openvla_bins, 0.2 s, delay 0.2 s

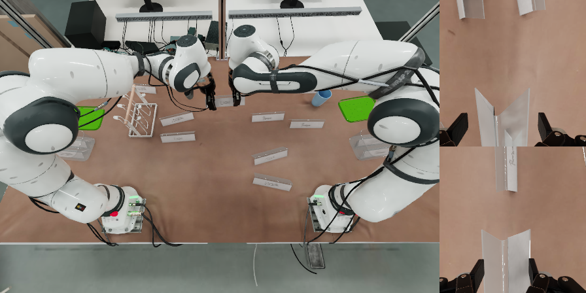R 77 -237 862, 1 36 93, 7 93 -36, 60. L -28 -226 870, 22 33 92, -6 -93 35, 89. Camera 936, -1 -35 -94

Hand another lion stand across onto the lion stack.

128 128 128 128 128 128 60 128 128 128 128 128 128 58
